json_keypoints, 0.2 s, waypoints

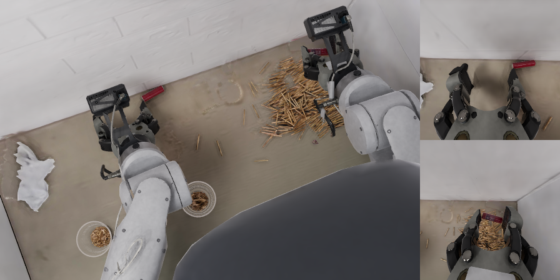R 428 -267 90, 76 0 -65, -1 -100 -1, 48. L 451 121 25, 75 10 -66, 4 -99 -10, 79. Camera 192 35 1024, 15 -6 -99, -35 -94 0
{"right": {"points": [336.2, -266.6, 167.7, 428.0, -233.3, 90.1, 427.2, -301.0, 89.7]}, "left": {"points": [361.6, 109.3, 103.8, 453.3, 71.9, 19.9, 449.0, 170.3, 29.7]}}

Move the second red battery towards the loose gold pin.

{"right": {"points": [335.8, -266.0, 166.8, 427.8, -236.9, 89.4, 427.1, -297.2, 89.4]}, "left": {"points": [368.7, 119.1, 93.6, 466.4, 80.8, 17.0, 462.1, 180.2, 27.0]}}
